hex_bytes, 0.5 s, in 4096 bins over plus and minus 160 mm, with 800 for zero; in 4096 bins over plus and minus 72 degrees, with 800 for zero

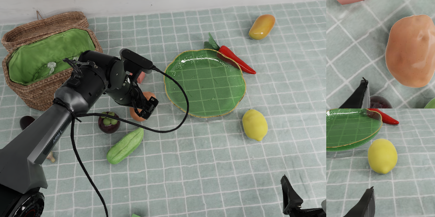R 315 559 107, -8 37 93, 100 3 8, 99. L -76 583 316, 15 96 23, 83 0 -55, 99. Camera 686, 0 89 45, 100 0 0

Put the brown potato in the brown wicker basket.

8008008008008008000008787F7AC47E47FE8540E1
